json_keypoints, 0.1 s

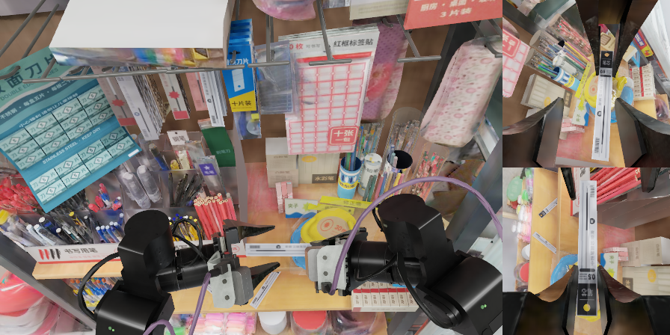R 166 -13 453, 25 87 -43, 81 5 58, 21. L 149 61 499, 29 -95 -13, -77 -15 -63, 56. Camera -128 10 1065, 61 13 -78, 8 -99 -10
{"right": {"points": [135.4, -116.6, 504.6, 149.3, -13.7, 441.2, 182.2, -11.6, 464.8]}, "left": {"points": [114.6, 174.8, 515.0, 120.5, 55.4, 475.7, 178.3, 66.6, 523.0]}}

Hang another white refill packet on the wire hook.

{"right": {"points": [135.4, -116.6, 504.6, 153.4, -13.4, 444.2, 178.1, -11.8, 461.9]}, "left": {"points": [120.9, 169.1, 497.5, 107.9, 53.2, 449.6, 170.6, 53.3, 494.4]}}
